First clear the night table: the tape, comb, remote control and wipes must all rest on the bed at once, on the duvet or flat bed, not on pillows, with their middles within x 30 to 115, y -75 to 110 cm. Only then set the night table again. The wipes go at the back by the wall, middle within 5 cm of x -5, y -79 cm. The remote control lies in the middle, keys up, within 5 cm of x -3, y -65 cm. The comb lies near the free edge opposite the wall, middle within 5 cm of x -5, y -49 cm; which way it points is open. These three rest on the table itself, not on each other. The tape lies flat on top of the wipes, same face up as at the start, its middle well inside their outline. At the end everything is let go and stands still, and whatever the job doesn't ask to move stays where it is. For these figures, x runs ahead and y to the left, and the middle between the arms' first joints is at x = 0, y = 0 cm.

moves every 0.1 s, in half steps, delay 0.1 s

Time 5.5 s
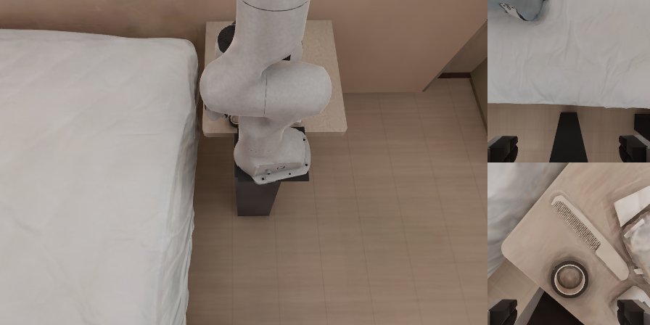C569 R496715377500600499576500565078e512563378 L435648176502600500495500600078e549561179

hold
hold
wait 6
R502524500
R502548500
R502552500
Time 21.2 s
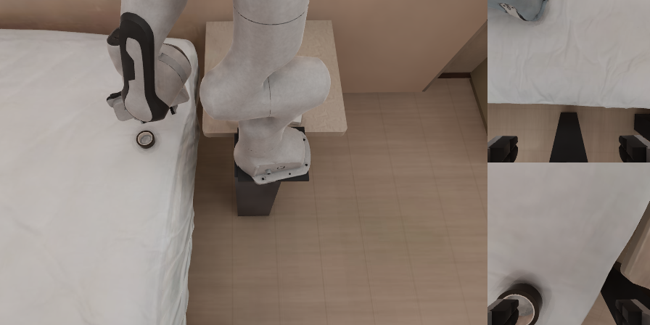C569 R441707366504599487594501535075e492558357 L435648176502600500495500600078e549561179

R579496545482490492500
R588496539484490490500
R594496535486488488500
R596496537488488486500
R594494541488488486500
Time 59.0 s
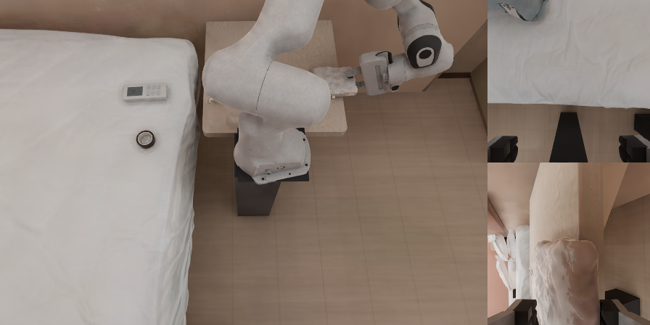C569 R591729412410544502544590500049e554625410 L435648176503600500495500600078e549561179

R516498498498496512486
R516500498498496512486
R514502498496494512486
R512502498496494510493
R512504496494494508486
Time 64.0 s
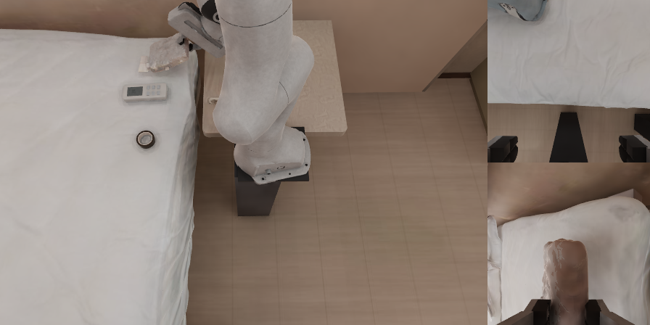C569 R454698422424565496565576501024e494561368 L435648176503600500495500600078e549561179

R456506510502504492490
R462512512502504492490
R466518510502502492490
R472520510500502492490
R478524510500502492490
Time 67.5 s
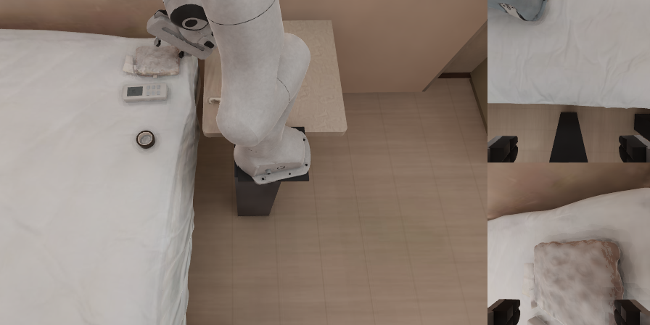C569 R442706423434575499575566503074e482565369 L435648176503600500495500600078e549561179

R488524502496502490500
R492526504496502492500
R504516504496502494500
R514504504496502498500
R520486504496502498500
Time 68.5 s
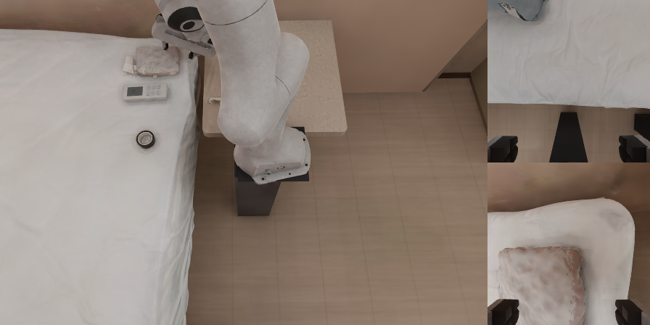C569 R449709426449586500586551503075e479567369 L435648176503600500495500600078e549561179

R549462443508460492500
R561482437508454490500
R563490441508450490500
R561492447508448490500
R555490451508446490500
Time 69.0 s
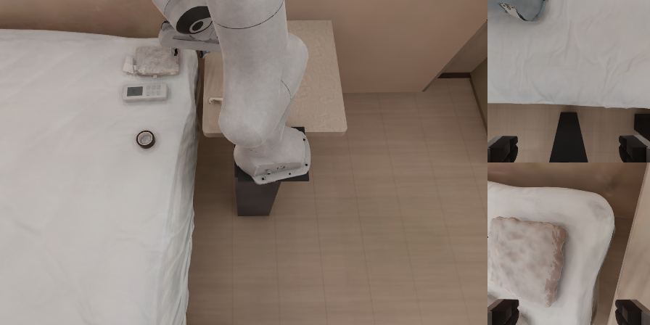C569 R459707419460592495588539527075e485563365 L435648176503600500495500600078e549561179

R553490451508446490500
R551490451508446492500
R551490451508444492500
R553492449508444494500
R555494447506444494500
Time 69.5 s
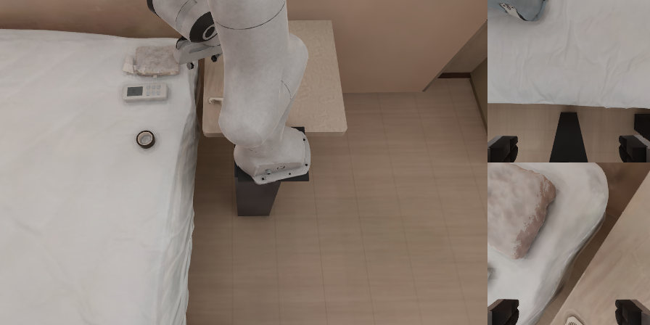C569 R470710414474596491578527556075e486562365 L435648176503600500495500600078e549561179

R557496443506444496500
R559498443508446496500
R559500441508446498500
R559502439510446498500
R555504441510448498500
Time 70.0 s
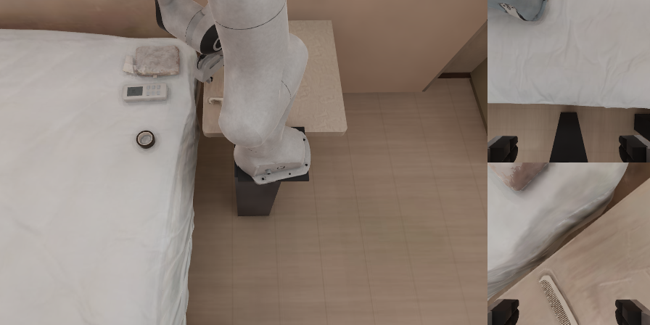C569 R483713407486599490556516581075e486562365 L435648176503600500495500600078e549561179

R553506443510450496500
R532504456506464498500
R530506462506468498500
R528508468506470498500
R530512470506470496500
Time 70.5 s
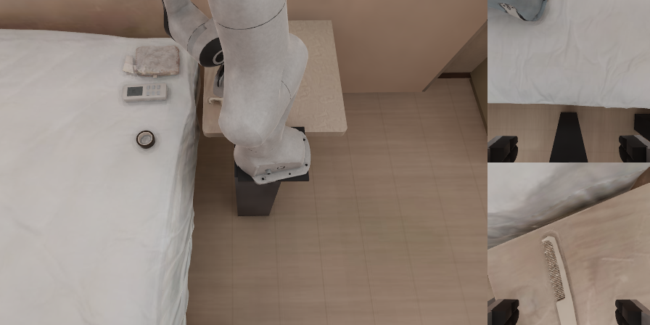C569 R492715399493600495533507594075e485562365 L435648176503600500495500600078e549561179

R522512476502478496500
R518512480500480496500
R514512484500484498500
R512510486502484498500
R510510488502484500500
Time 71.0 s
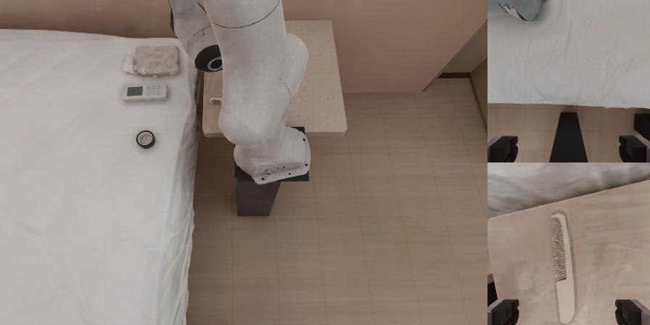C569 R498716395499600498520502598075e482564366 L435648176503600500495500600078e549561179

R506510492502484500500
R504510494504486500500
R502510498504488500500
R498508502502492500500
R494506504
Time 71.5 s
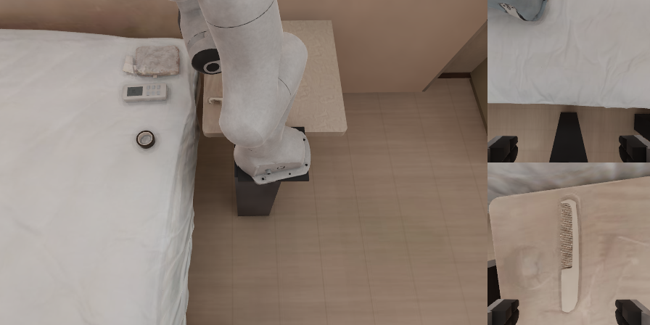C569 R501717393502600500512500599075e480565367 L435648176503600500495500600078e549561179

R490506506
R488504506
R488504506
R488504506
R490504504
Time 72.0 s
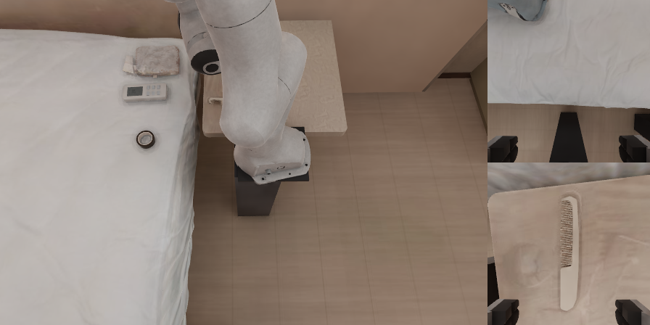C569 R501717393503600500510499599075e478566367 L435648176503600500495500600078e549561179

R492504502
R494504500
R498504498
hold
hold
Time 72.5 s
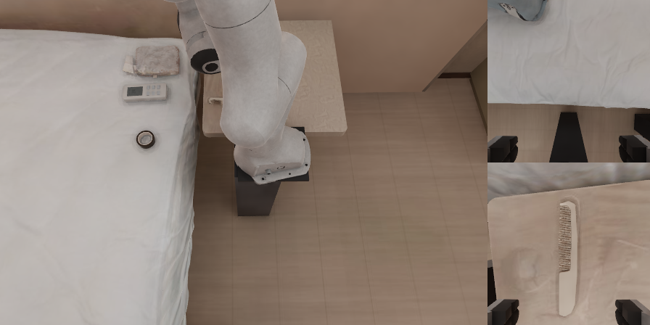C569 R500717394501600500510499599075e478566367 L435648176503600500495500600078e549561179

hold
hold
R500526500500500500493
R502550500500500500493
R504552502500500500486
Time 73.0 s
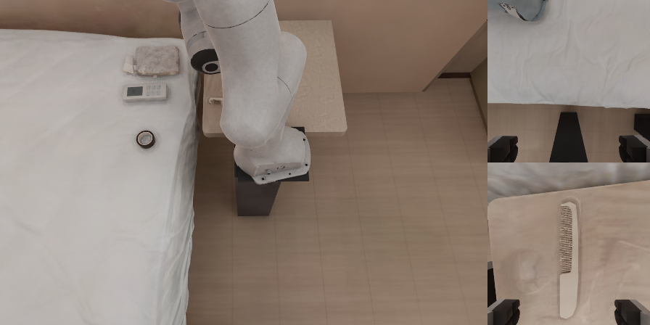C569 R499719393499600501511500599068e476567367 L435648176503600500495500600078e549561179

R510560504498500496487
R510560504498500494486
R508556504
R506548502
R504540500
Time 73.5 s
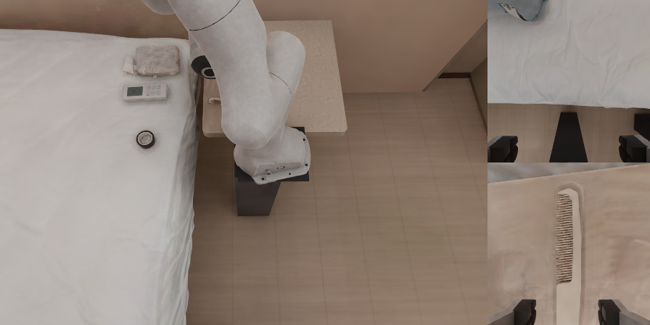C569 R500728393499600500511500599048e465577371 L435648176503600500495500600078e549561179

R502530498
R500522498
R498518496
R496514494
R496512492
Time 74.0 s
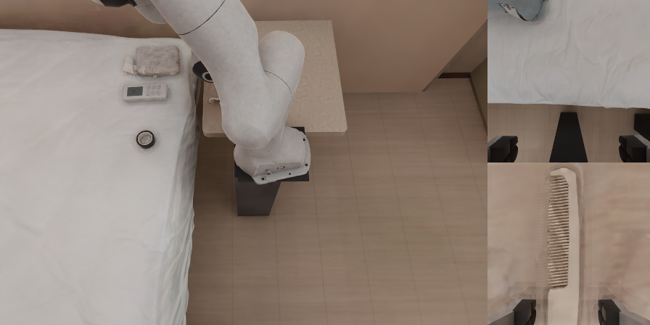C569 R501733394500600501510499599048e458584373 L435648176503600500495500600078e549561179

R496510492e500506510
R496508490e504504510
R496506490
R498506492
R498506492
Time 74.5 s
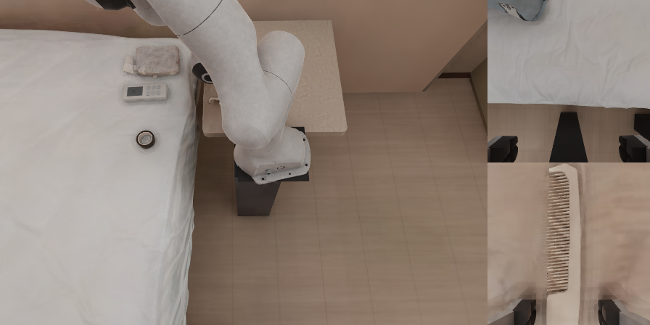C569 R500735394501600501510499600048e457585374 L435648176503600500495500600078e549561179

R498506494
R500506494
R500506496
R500506496
R500506496
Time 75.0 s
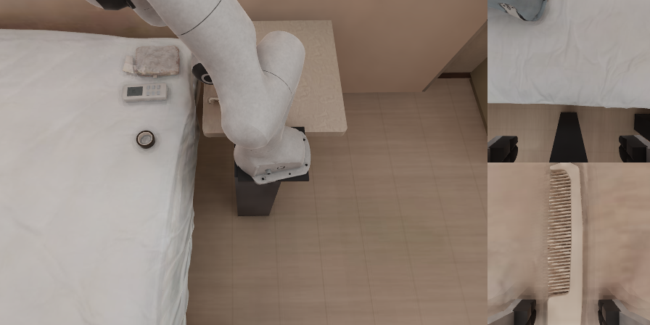C569 R500735394501600501510499599048e457586374 L435648176503600500495500600078e549561179

R500506496
R500506496
R500506496
R500506496
R500506496
R500506496
R500506496
R500506496
R500506496
R500506496
R500506496
R500506496
R500506496
R500502496500502500495
R500500496500502500495
R500500496500500500495
R500500502500500500491
R500500502500500500495
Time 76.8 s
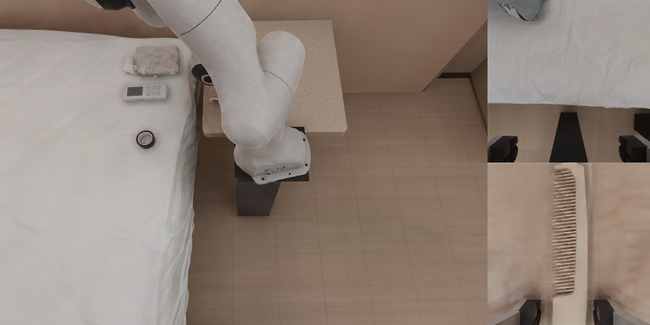C569 R500735393501600500510500599040e457586374 L435648176503600500495500600078e549561179

R500498502500500500491
R500500500500500500491
R500500500500500500491
R500500500500500500491
R500500498500500500495
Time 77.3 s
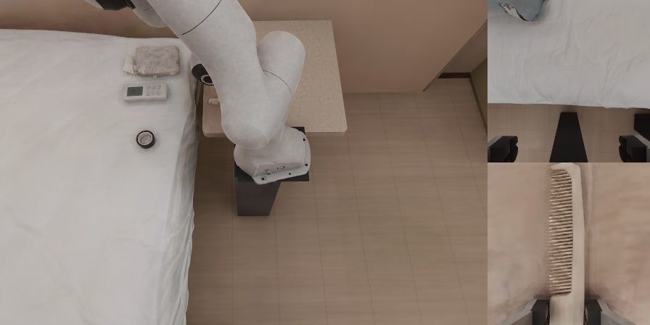C569 R500735393501600500510500600026e457586374 L435648176503600500495500600078e549561179

R500470498500500500495
R500440498500500500495
R490414498500500500506
R476390496
R446386493498502508500
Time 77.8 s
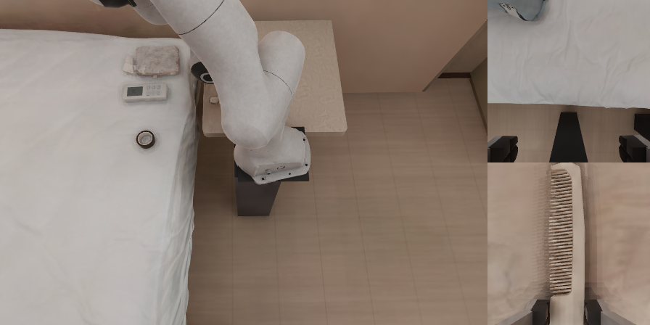C569 R501732394504600501508499600026e460583373 L435648176503600500495500600078e549561179

R426392491498500512500
R410406491496500516500
R408418493498500516500
R410426497498500514500
R414430499500498514500
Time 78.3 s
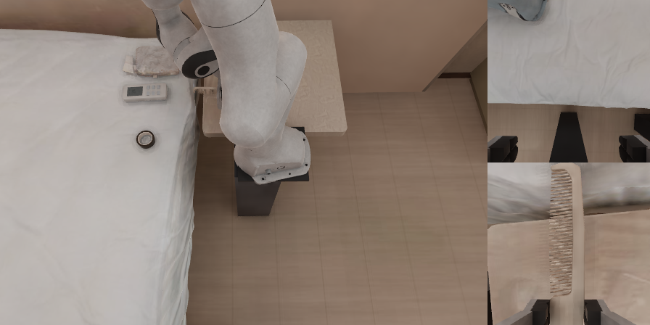C569 R487719395500600497507503600026e475567365 L435648176503600500495500600078e549561179

R416432499500498514500
R416434499502498516500
R412434495502498516500
R408436489500498518500
R406442481498498514500
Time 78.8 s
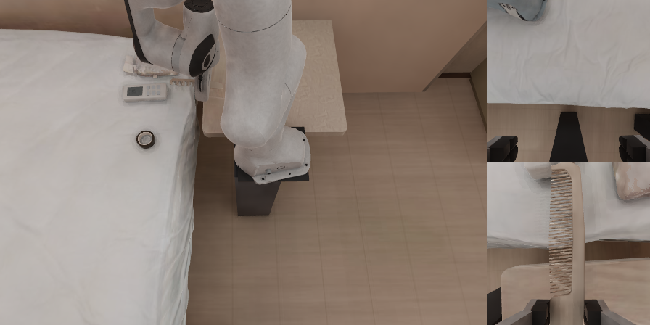C569 R471712397494600495505505600026e485561359 L435648176503600500495500600078e549561179

R408446473496498512500
R412456459498498506500
R417466449500498502500
R419472439502496496500
R419476431504496494500
